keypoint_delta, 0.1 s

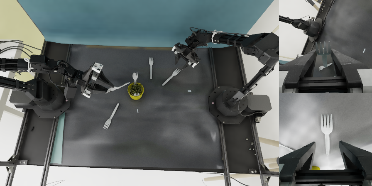R 221 883 510, -23 95 -22, 70 0 -71, 41. L -124 690 291, 89 33 -31, -43 80 -42, 24. Camera 951, 0 93 36, 100 0 0

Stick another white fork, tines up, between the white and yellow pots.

R500500500497500503503500497 L494504535509471496489521489
